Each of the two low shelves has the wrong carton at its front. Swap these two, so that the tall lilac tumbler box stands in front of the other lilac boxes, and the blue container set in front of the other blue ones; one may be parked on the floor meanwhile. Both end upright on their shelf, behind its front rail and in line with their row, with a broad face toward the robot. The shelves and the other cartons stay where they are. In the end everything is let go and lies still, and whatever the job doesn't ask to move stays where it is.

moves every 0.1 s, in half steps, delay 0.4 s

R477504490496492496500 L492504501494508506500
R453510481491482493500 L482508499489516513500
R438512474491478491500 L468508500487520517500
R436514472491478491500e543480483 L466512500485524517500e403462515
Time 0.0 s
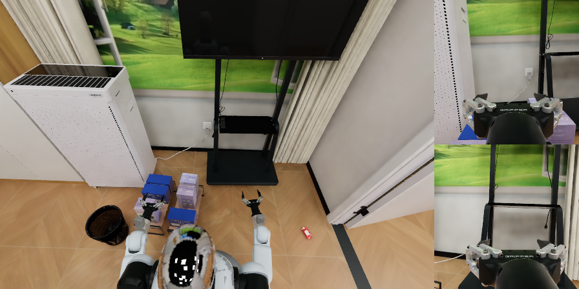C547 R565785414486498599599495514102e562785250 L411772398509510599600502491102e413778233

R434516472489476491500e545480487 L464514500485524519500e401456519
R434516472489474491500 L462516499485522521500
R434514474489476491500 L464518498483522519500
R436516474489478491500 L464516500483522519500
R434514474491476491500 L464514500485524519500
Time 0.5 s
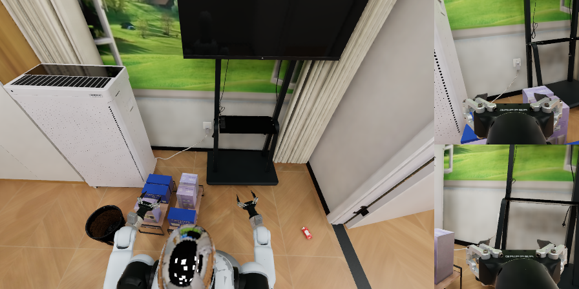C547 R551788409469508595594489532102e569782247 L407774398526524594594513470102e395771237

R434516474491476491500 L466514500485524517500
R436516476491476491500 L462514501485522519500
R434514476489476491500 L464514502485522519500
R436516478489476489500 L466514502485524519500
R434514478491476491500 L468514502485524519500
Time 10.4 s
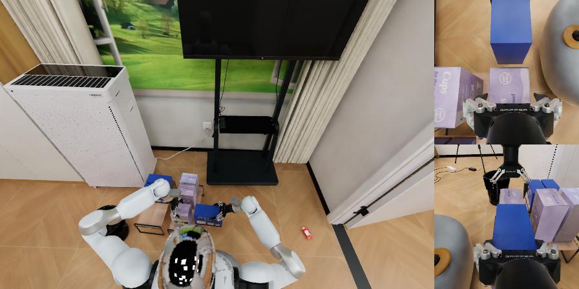C547 R497804379422562507510501599083e597764292 L449812384529596496490499401101e365725321

R486410507e517464537 L500402502e494444504
R488420507e518460535 L500414504e494442504
R490434507 L494428502
R494464504 L494462498
R496486502 L496490500
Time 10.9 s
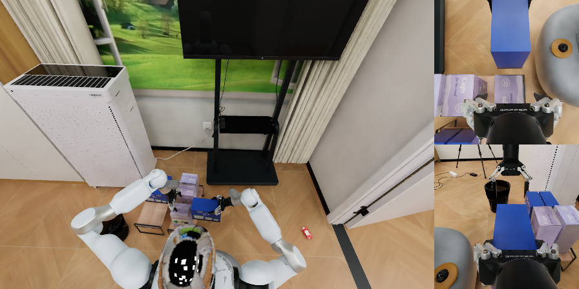C547 R493782379421561507510501599083e598760298 L450786384530595496489500401101e364716321

L498502498
L498502498
L498504498
L498504498
L498502498
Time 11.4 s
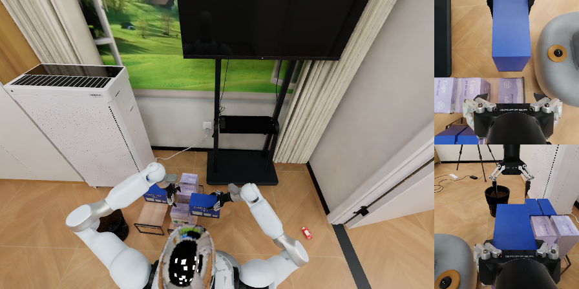C547 R492773380422562508510500600083e600755304 L449777384529596497489500401101e363709322

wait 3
R476500502
R452500503
R434498503
R432498505e512446551 Le498470500
R438502504 Le498462500
R440504508 L494500502
R436502506
R436500504
R462500503 Le500464500
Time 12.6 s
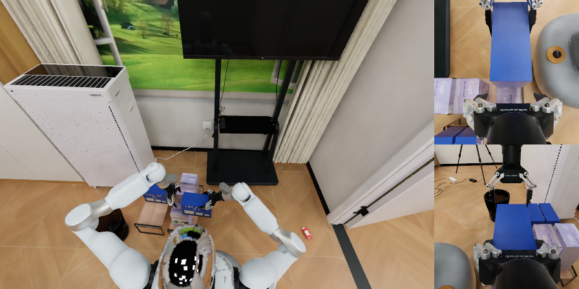C547 R478773381421561508510500599083e598751311 L449777384530595496490500401101e363707322

R468500504 Le500458500
R464500508e486476531 L494502500
R460498503e484476531
R474498504
R480498503 Le502468500
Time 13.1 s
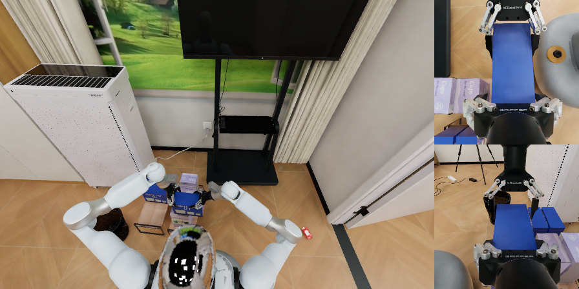C547 R464774383422562508510500599083e595742323 L449777384529596497490500401101e363703322

R480498505e495476518 Le502464500
R480498503e500466522
R486498505
R486498505
R484498503e497472516 Le504470502
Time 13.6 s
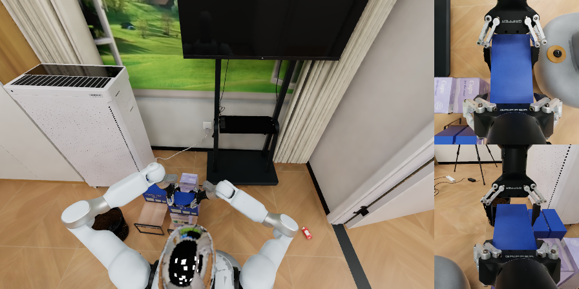C547 R457774383422562508510500600083e592739328 L449777384530595497490500401101e363699321

R484498503e499464518 Le504468502
R494498504 L496500502
R498498504 L500500500500500498460
R498496502e502488504 L502500500500500498460
R498496502e502488504 L500500502500500500460
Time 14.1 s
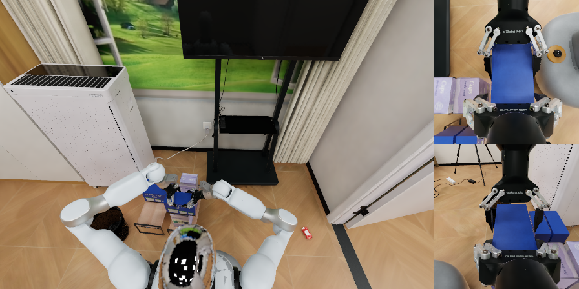C547 R453774383422562507510500600083e591733332 L449777384529596497490500401101e363695322

R498494502 L498498504500500500460
L498500502500500500460
L498500500500500500460
R498498498500500502520
R500498498500500500520
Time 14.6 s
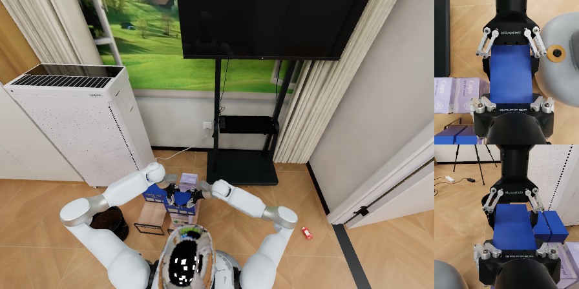C547 R453774384422563508510500599083e591730334 L449777384530595497489500401083e364694322

R502502498500500500517e504478506 Le502486500
R504510502500500498506e504480506 L504496502e502486500
R508512503 L502496502
R504506502
hold
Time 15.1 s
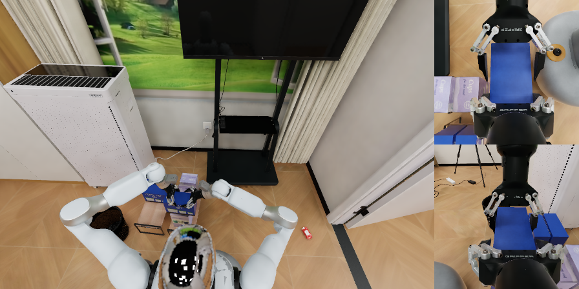C547 R451772383421561508509500600102e591729334 L449778384530595496489499401083e364693322

hold
hold
hold
hold
hold
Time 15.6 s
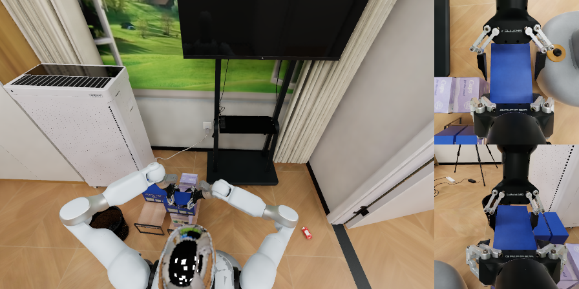C547 R452773383422562508509499600102e592727334 L449777384530595497489500401083e364692322

hold
L478500504
L454500505
L432500509
L428500509
L426500509
L426500509
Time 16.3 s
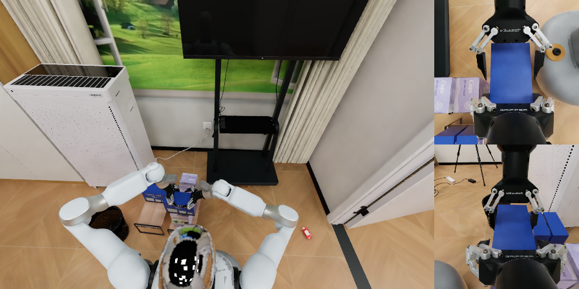C547 R452773384422562508509499600102e592727334 L445777384530595496488500401083e363692320

L426500509
L427500511e488494475
L427500513e491492479
L427500513
L427504515
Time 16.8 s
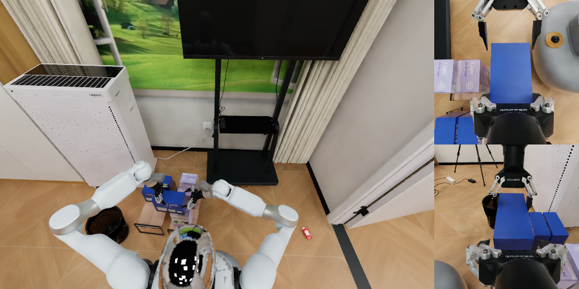C547 R452773384422562508509499600102e592727334 L428777386530595496488500401083e358693312

L427508515
L427514515
L429522513
L431530511
L432536509
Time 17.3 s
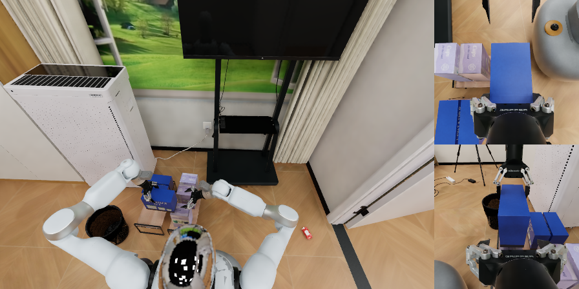C547 R452773384422562508509499600102e592727334 L412777389530595497488500401083e356693308

L438544508
L442550508
L450556505
L456560505e507502518
L466564504e509502521
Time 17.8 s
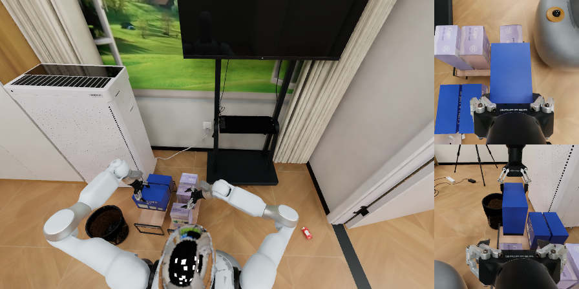C547 R452773384422562508509499600102e592727334 L396784393530595497488500401083e356695308

L468568502
L476570500
L478572498
L484572497
L488574497
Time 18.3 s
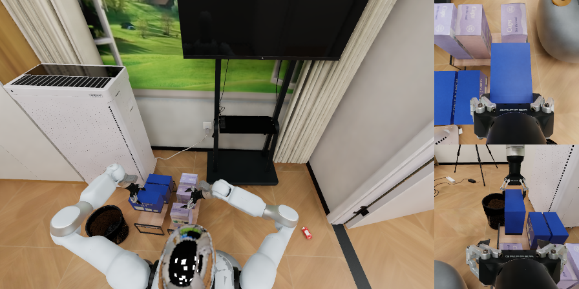C547 R452773384422562508509499600102e592727334 L386798395530595497489501401083e358697311

L492574495
L494574494
L494572494
L494574494
L494568494e511540515
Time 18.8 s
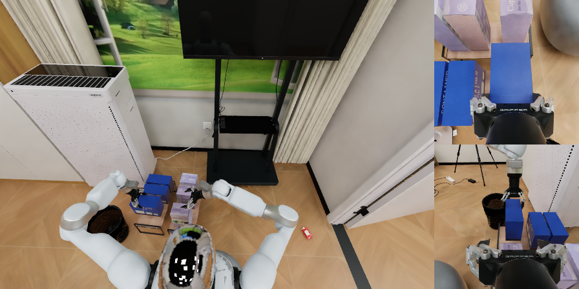C547 R452773384422562508509499600102e592727334 L383817396530595497489501401083e361702318

L493562492e511540511
L498546498
L498534500
L498516500
L496506498
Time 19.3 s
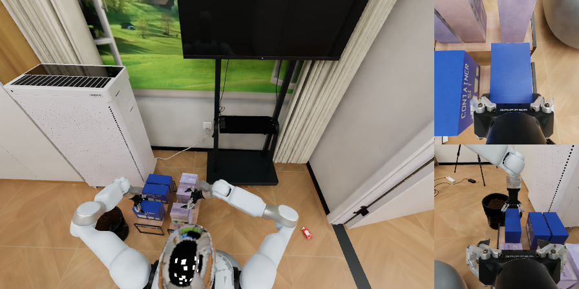C547 R452773384422562508509499600102e592727334 L382834395530595497489500401083e364709323

L498502500500498500520
L498502500500498500520
L488474501500498500517
L478446498498500500506
L468416502
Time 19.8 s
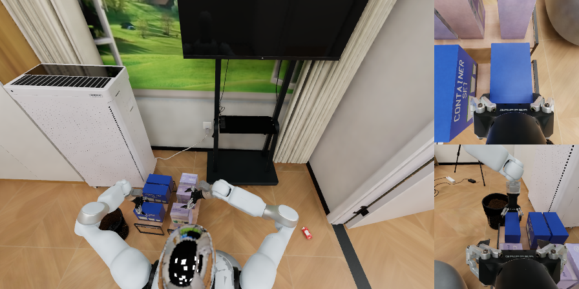C547 R452773384422562508509499600102e592727334 L382838395530595497489500401084e365712324

L468400504
L470404506
L474414506e480480467
L486452501e489494479
L496484502
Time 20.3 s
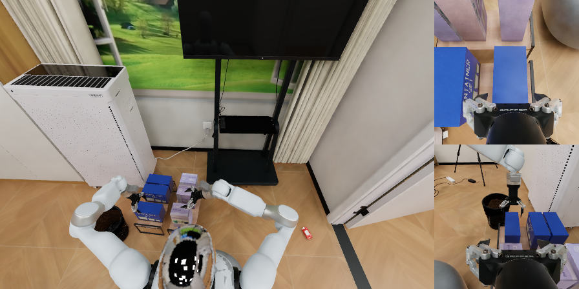C547 R452773384422562508509499600102e592727334 L377823396530595496489499401101e362708320

L500504494
L498504494
L498504494
L498504494
L500504494
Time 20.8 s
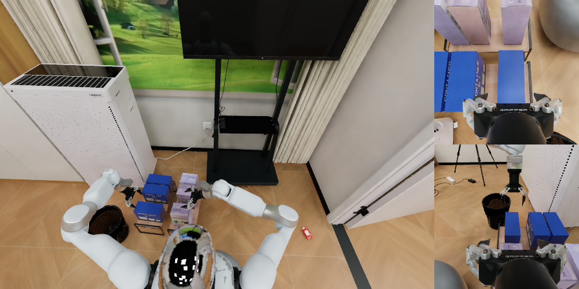C547 R452773384422562508509499600102e592727334 L374811397530595497489500401101e360704316

L500502496
hold
hold
hold
hold
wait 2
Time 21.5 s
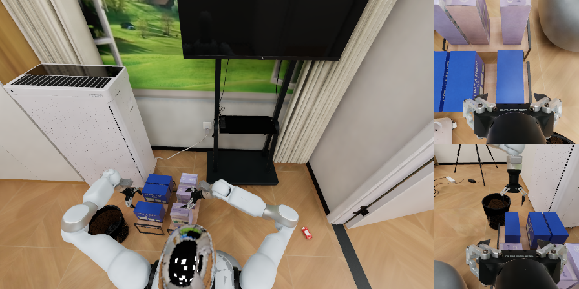C547 R452773384422562508509499600102e592727334 L374812396530595496489500401101e359704316

hold
hold
hold
hold
hold
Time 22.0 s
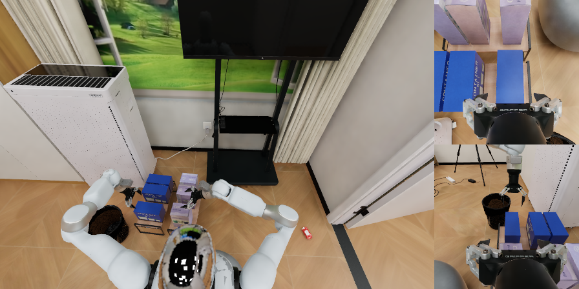C547 R452773384422562508509499600102e592727334 L374812396530595496489499401101e359704316

hold
hold
